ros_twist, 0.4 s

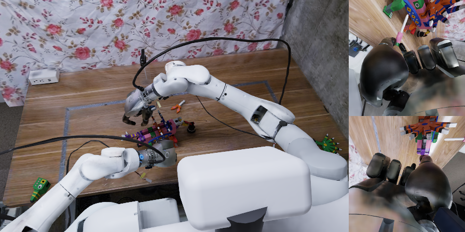R 480 160 200, -7 -6 -100, -43 -90 8, 22, tips 2 -156 237, 3 -186 238, 9 -149 145, 31 -152 139, 49 -153 126. L 364 84 114, 50 7 -86, 31 -95 10, 11, tips -29 161 222, -29 182 220, -17 158 128, 3 162 122, 21 171 111. Camera -174 120 1060, 61 -9 -78, -15 -99 0

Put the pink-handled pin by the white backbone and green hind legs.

right_twist: {linear: {x: 0.000, y: 0.000, z: 0.000}, angular: {x: 0.00, y: 0.00, z: 0.00}}
right_gripper: {position: 0.022}
right_thumb: {thumb_x: 0.000, thumb_y: 0.000, thumb_z: 0.000}
right_index: {index_x: 0.000, index_y: 0.000, index_z: 0.000}
right_middle: {middle_x: 0.000, middle_y: 0.000, middle_z: 0.000}
right_ring: {ring_x: 0.000, ring_y: 0.000, ring_z: 0.000}
right_little: {little_x: 0.000, little_y: 0.000, little_z: 0.000}
left_twist: {linear: {x: 0.028, y: -0.012, z: -0.001}, angular: {x: -0.01, y: 0.00, z: -0.01}}
left_gripper: {position: 0.000}
left_thumb: {thumb_x: 0.000, thumb_y: 0.000, thumb_z: 0.000}
left_index: {index_x: 0.000, index_y: 0.000, index_z: 0.000}
left_middle: {middle_x: 0.000, middle_y: 0.000, middle_z: 0.000}
left_ring: {ring_x: 0.000, ring_y: 0.000, ring_z: 0.000}
left_little: {little_x: 0.000, little_y: 0.000, little_z: 0.000}
